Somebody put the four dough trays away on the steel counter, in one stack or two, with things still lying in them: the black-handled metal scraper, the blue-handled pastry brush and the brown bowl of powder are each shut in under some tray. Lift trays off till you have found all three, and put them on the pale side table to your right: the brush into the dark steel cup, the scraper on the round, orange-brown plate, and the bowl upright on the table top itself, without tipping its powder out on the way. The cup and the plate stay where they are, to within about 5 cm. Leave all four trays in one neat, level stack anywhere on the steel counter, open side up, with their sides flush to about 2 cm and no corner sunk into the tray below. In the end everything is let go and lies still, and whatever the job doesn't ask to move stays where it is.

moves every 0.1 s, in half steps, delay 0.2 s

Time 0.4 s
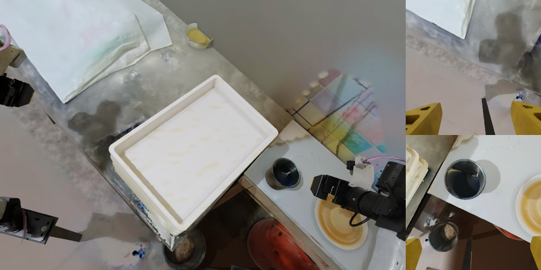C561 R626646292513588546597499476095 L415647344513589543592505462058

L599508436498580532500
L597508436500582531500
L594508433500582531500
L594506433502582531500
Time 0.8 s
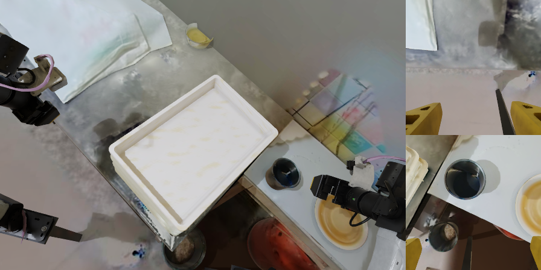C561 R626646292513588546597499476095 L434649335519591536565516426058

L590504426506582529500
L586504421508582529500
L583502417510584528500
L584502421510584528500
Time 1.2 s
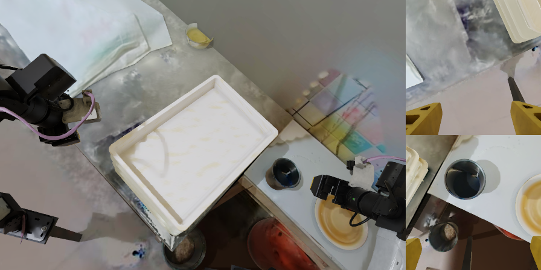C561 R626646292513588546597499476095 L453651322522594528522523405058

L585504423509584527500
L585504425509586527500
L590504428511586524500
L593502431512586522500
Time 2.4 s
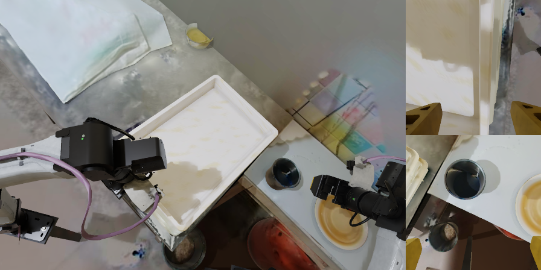C561 R626646292513588546597499476095 L492655295523596515432527432058

L498504499
L498504499
L498504499
L498504499
L498504499
L498504499
L496504499
L496502499
L495500497
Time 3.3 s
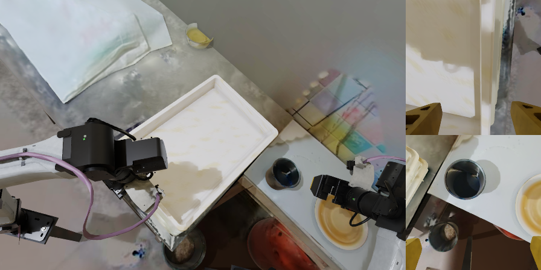C561 R626646292513588546597499476095 L493656295523596515431527432058

L495500497
L512508497500498494500
L530514496503498487500
L537540492503496487500
L539552490502494485500
L528552490501494489500
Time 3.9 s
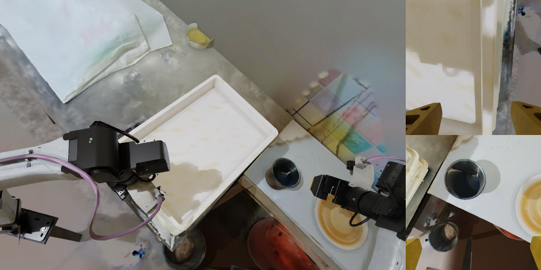C561 R626646292513588546597499476095 L495661294523596515431527433058

L521540494500496492500
L514520498502496491500
L508514498501498496500
L501510498501498498480
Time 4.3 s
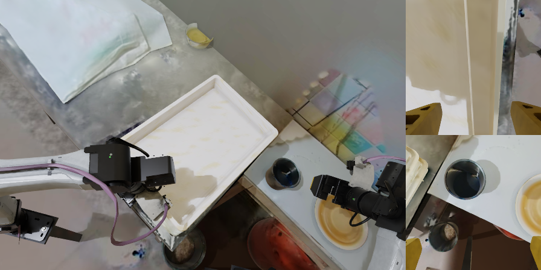C561 R626646292513588546597499476095 L498671293522596514431526433058

L498506499502498499480
L496504499500498500489
L496500499
L496500499
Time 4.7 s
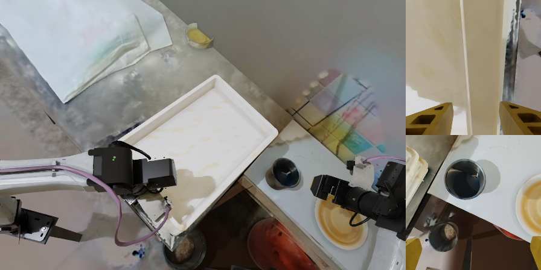C561 R626646292513588546597499476095 L499673292522596514430526433039

L496500499
L496500499
L496500499
L496500499
L496498499
L496496499
L496496499
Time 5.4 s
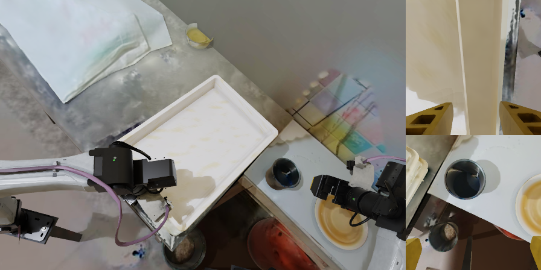C561 R626646292513588546597499476095 L499674292522597514430525433039

L496496499
L496496501
L498496499
L498496501
L498496499
L494494500501498502461
L492492500502498506461
L491492498502498506484
L494492500501500504484
L508476508509500494484
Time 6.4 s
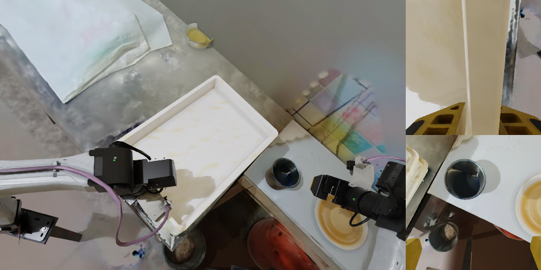C561 R626646292513588546597499476095 L498673292521597514431525432016

L523460517514500484490
L531446523518498476490
L541430530523496469490
L537420531523496471490
L534410532526498472490
L530384542526502472490
L530364548525508470490
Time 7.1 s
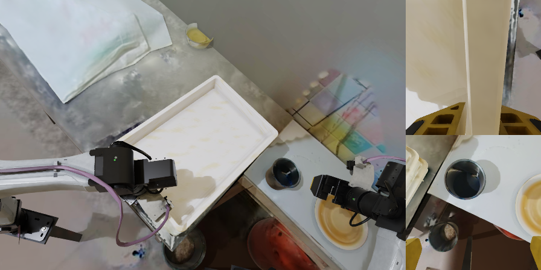C561 R626646292513588546597499476095 L498672292520597514431524432016

L512362575523512461490
L498368598522514451490
L484384631525510446490
L475384646530506442490
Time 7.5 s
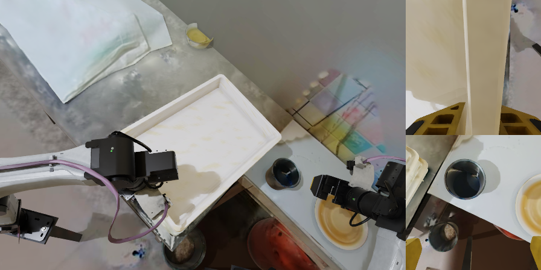C561 R626646292513588546597499476095 L495665296518598511425521437016

L474386650534508441490
L480388648538512442490
L483392645541516443490
L483396643542518447490
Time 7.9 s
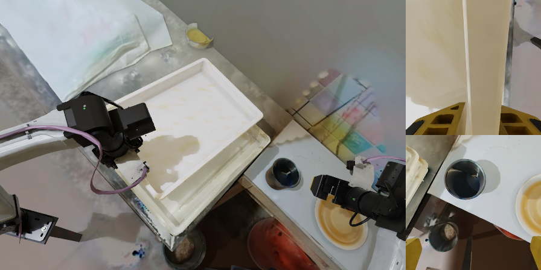C561 R626646292513588546597499476095 L480664315518598509428519433016

L481404644541520452490
L477412645538520457490
L477412645538520458490
L478412647539518460490
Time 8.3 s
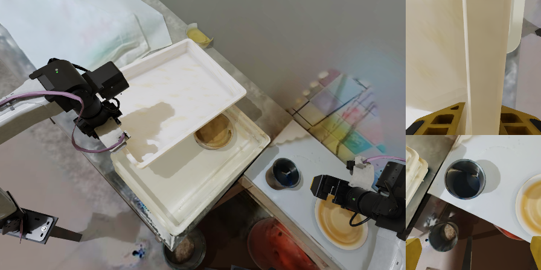C561 R626646292513588546597499476095 L466663333520598509429520432016

L486416653544518457490
L488418655548516456490
L509430639556514454490
L533440628564514452490
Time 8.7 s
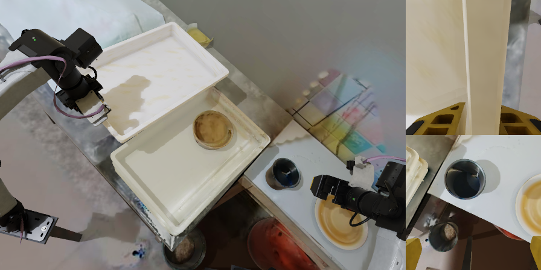C561 R626646292513588546597499476095 L452664351520598509430520431016

L555462603562514452490
L568476581558516453490
L570472566558516453490
L570460568559516451490
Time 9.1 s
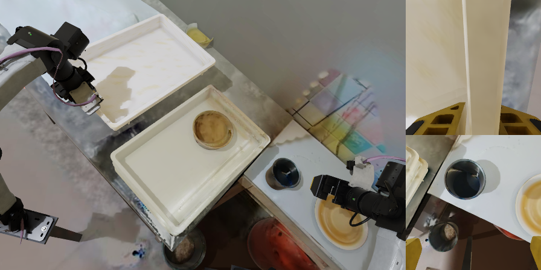C561 R626646292513588546597499476095 L447677360520597511432522430016

L575452579563514450490
L578450589565514449490
L581466594561512450490
L581484592555512452490
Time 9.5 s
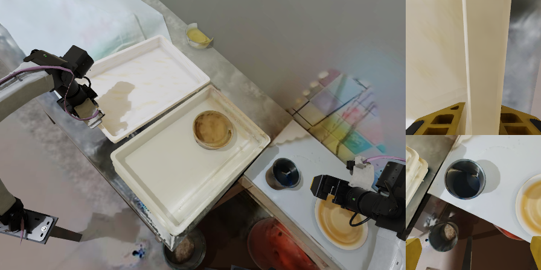C561 R626646292513588546597499476095 L446693358519598509431520431016

L578488589553512452490
L578494589551512453490
L578492589548512456490
L578488589546512456490
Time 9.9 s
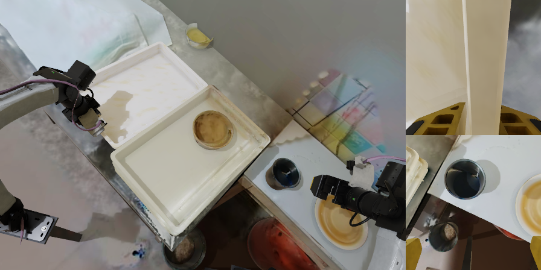C561 R626646292513588546597499476095 L446706357520597512431523431016

L575472587544512457490
L574458583544512457490
L570452574539510460490
L566454567535510461490
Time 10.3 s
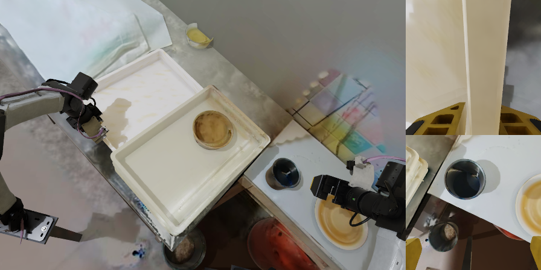C561 R626646292513588546597499476095 L446716358522597513431525432016

L560452560532510464490
L554456554528508467490
L544462542522506473490
L536470532517504479490
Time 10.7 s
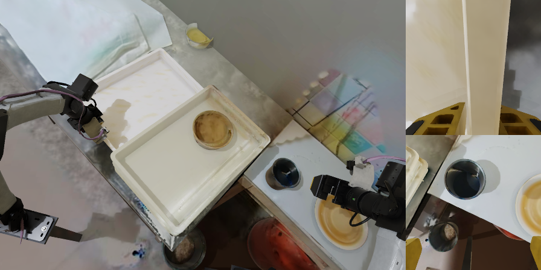C561 R626646292513588546597499476095 L446717359522597514431526433016

L525476522512502484490
L515484510508500490490
L507488502503500495540
L498492494499498498540
L498492492499498498537
L497494490498498499508
L497492490
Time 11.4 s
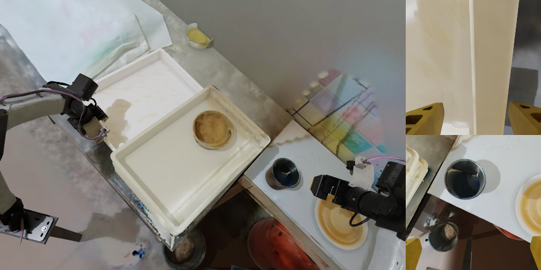C561 R626646292513588546597499476095 L447717359522596515431527433058

L498492492
L498492492
L498492492
L498490494
L498490494
L498490494
L498490494
L500490494
L501492496
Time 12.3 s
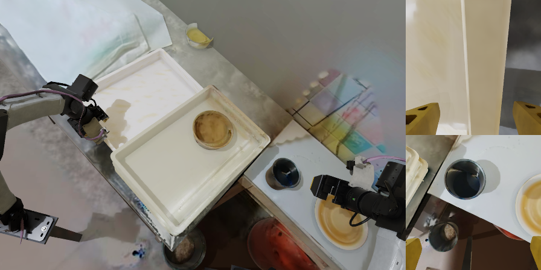C561 R626646292513588546597499476095 L446717359522596515431526433062

L501496496
L500498494
L501498496
L499498496
L499496496
L501496496
L501496496
L501496496
L501496496
L501496496
R491502521503502503460 L499482480491502498500
R484504542506504507460 L497470466486506495500
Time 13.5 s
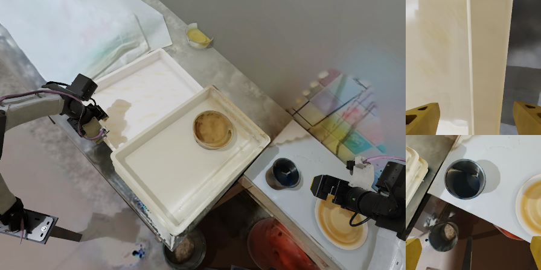C561 R626646292513588546597499476095 L447716359522596516431527432062

R457506572509500510479 L493440460486506495500
R435504596514496513500 L491414465489506497500
R407502616517488516500 L485392469493504498500
R391498627518486520500 L480382466495502497500
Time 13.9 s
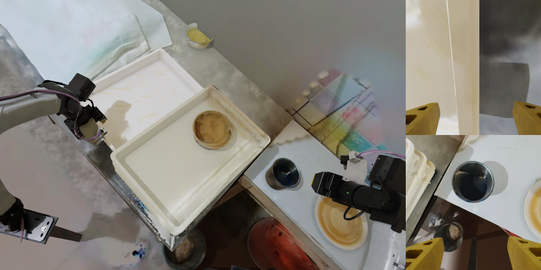C561 R619649300507588547598504479055 L446710353523597510431524432062

R380496632517482524500 L481390447494500500500
R373492634518480528500 L488396433491496505500
R375494627514480527500 L493402427491498506500
R375496621511478526500 L495404429494496508500
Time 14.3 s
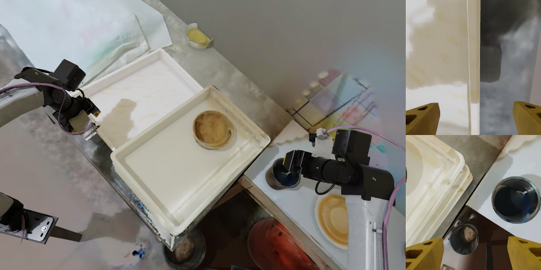C561 R600653318492588548599514491055 L443691349525596512432526431062

R379498620509478525500 L494414441498498507500
R381500619508478523500 L491422453502496506500
R401510610509484518500 L495442474503498505500
R418522597510488514500 L499460488505500505500
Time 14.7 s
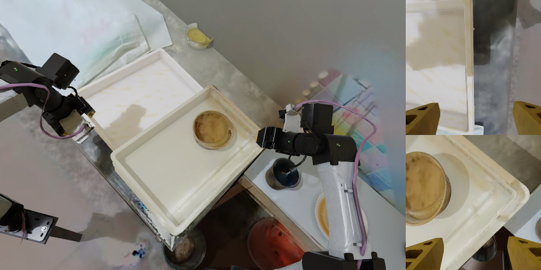C561 R581656336476586546597525503055 L444676340525596513432526432062

R452532559506492509500 L499480498
R474530534503496503500 L497490503
R486512518505498503500 L498492507
R489504513 L500492508
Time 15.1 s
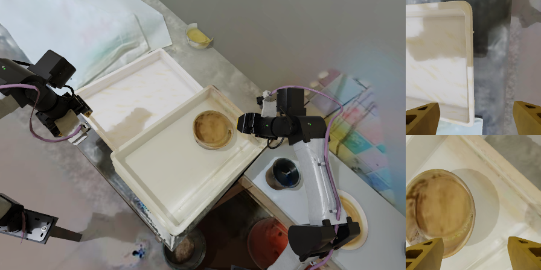C561 R572663347471585544595529508055 L444672337524596514432526432062

R491500511 L500492508
R491496511 L500492508
R490496509 L500492508
R490498509 L500492508
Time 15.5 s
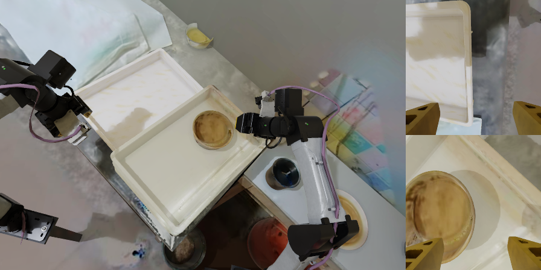C561 R572664347471585544595529508055 L444672337523596514432526432062

R490498509 L500492508
R490498509 L500492508
R490498509 L502496506
R490498509
R491498506 L501504502
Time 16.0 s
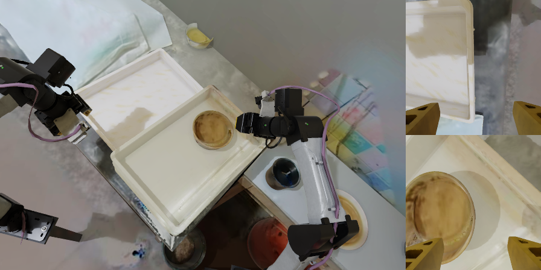C561 R572664347471584545595529508055 L444670338523596516432528432062

R493500506 L501504502
R493500506 L501504502
R493500506 L501504502
R493500506 L501504502
R493500506 L501504502
R493500506 L501504502
R493500506 L501504502
R493500506 L502504501
R493500506
R495500503
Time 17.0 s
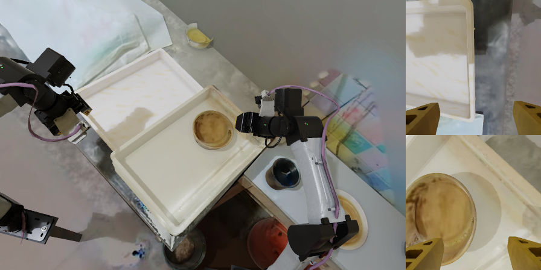C561 R571663348470584545595529509055 L444670338523596515432527432062

R497500503
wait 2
R495508514506500500500
R493516527511502501500
R486550533510502499500
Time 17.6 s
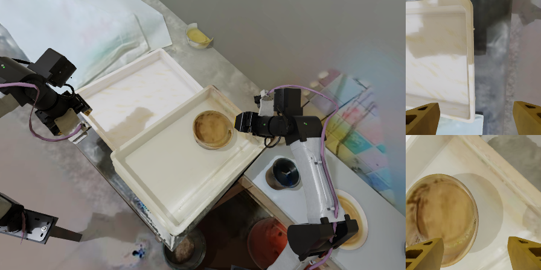C561 R571664348470583546595529509055 L444670338523596515431527432062

R483572536508502500500
R485574527506502498500
R490562523503502497500
R495540518
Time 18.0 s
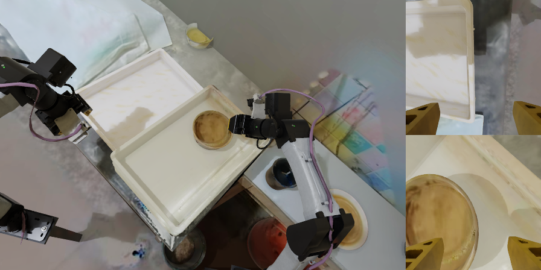C561 R568675351469583545595530510055 L444670338523596515431527432062

R497528513503502497500
R500518508501502498479
R502514506499502498479
R503512503499502498489
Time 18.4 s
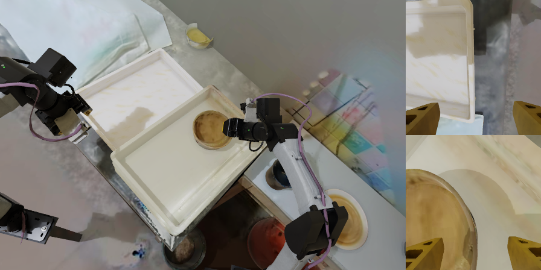C561 R566681352469583546595530510046 L444670338523596515431527432062

R502510501
R504508501
R504506501
R504506499
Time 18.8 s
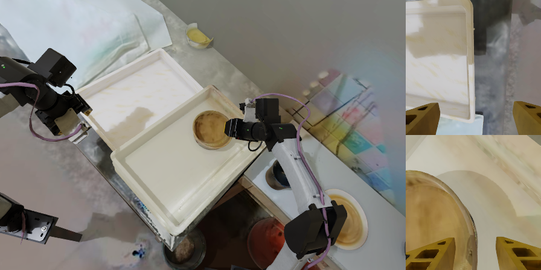C561 R566682353469583546595530510035 L444670338523596515431527432062

R504506499
R504506499
R504508499
R504508499
R504506499
R504504501
R504504501
R504504501
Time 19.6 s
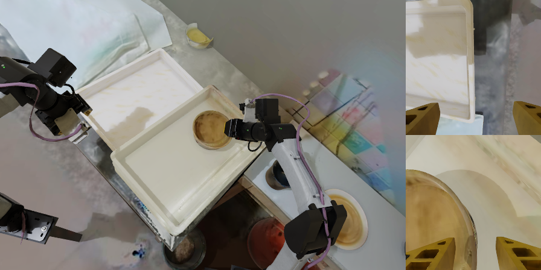C561 R566682353469583546595530510035 L444670338523596515431527432062

R504504501
R504504501
R504504501
R502504499
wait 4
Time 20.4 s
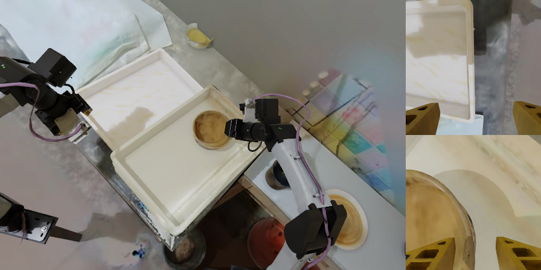C561 R566682353469583546595530509035 L444670338523596515431527432062

R496500499499498502466
R491500496499496504466
R493500498499496504486
R497502497
R497500495
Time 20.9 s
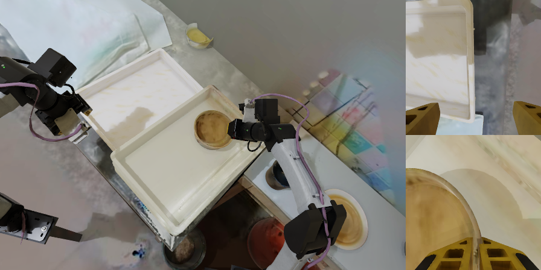C561 R566682353469583546595530510004 L444670338523596515431527432062

R497500495
R498480486495498503498
R500458477491498505498
R506432467489498505498
R509406464489500505498
R528374474496512501498
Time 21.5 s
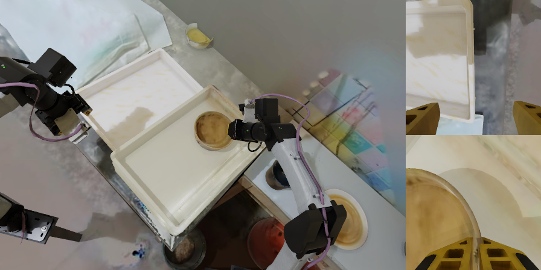C561 R566681351469585542595530509004 L444670338523596515431527432062

R544356478500522500498
R584348475508544500498
R620350469513564503498
R649390468514578505498
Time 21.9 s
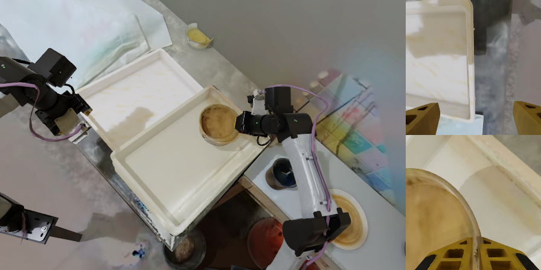C561 R569661350473584547596529503004 L444670338523596515431527432062

R662404471522584504498
R662420464526586503498
R660436465526586503498
R659454469525584501498
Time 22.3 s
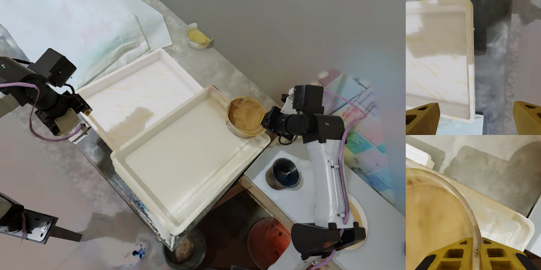C561 R594655345494585552590528465004 L444670338523596515431527432062

R660466471525584501498
R661474467525586500498
R660472465526586497498
R660486471526584495498
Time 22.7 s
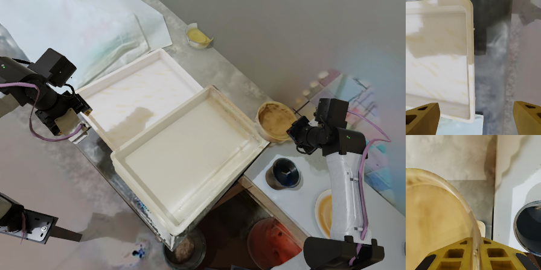C561 R618660339516586549568527432004 L444670338523596515431527432062

R661500475523582494498
R657510476523580492498
R654518479525578491498
R645542486522572490498
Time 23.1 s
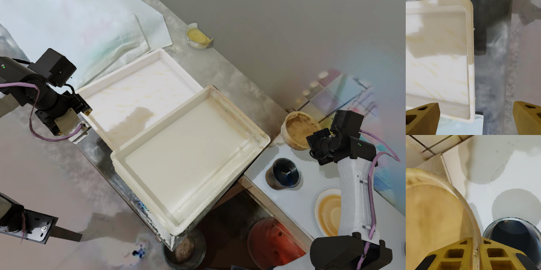C561 R641667332535585540535528411004 L444670338523596515431527432062

R639558487520568490498
R625572489520560488498
R616578493520554488498
R594580495517542487498
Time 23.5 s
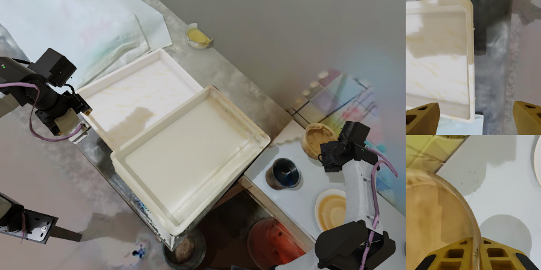C561 R661682327547584527504528404004 L444670338523596515431527432062

R581578501517534487498
R561564504515524488498
R550548509515518486498
R541536512515512486498
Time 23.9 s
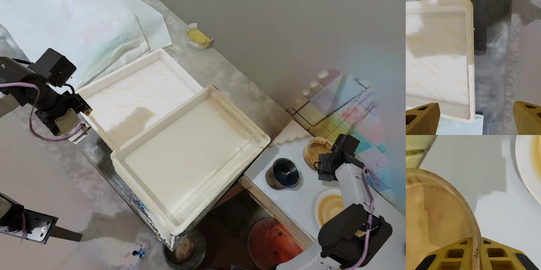C561 R670702324549585517488526404004 L444670338523596515431527432062

R534534511513510486498
R531524508511508487498
R528516505509508489498
R528498503508508490498
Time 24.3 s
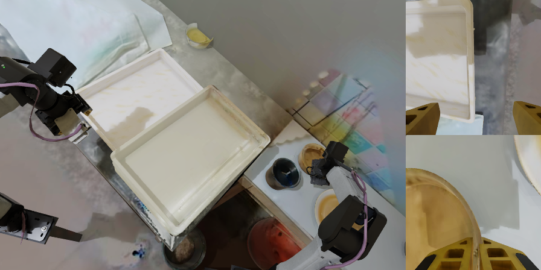C561 R670714323550585517486527405004 L444670338523596515431527432062

R522498498504508493498
R517498495501506496498
R513498494499506496498
R508500492498504499540
